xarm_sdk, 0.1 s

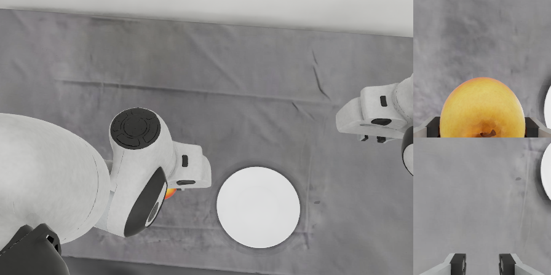R 425 -304 104, 0 18 -98, 4 98 18, 30. L 328 125 100, 2 -2 -100, 0 -100 2, 65. Camera 60 38 951, 40 0 -92, -1 -100 0
right.set_servo_cartesian([425.2, -304.5, 104.3, 169.4, -0.6, 177.9])
right.set_gripper_position(325)
left.set_servo_cartesian([327.7, 125.4, 100.4, 178.6, -1.0, 0.2])
left.set_gripper_position(712)

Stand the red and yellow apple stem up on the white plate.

right.set_servo_cartesian([423.3, -305.5, 107.2, 168.8, -1.2, 177.7])
right.set_gripper_position(337)
left.set_servo_cartesian([319.9, 90.8, 100.5, 179.7, 0.1, 0.1])
left.set_gripper_position(663)
